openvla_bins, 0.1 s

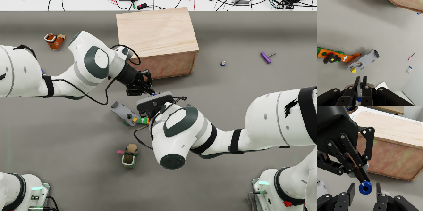R -16 -31 905, -15 -52 84, 95 -31 -2, 42. L -30 -56 927, 67 44 60, 69 -66 -29, 9. Camera 1028, 2 -40 -92

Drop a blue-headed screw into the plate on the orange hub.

128 128 128 128 128 128 108 128 128 128 128 128 128 0
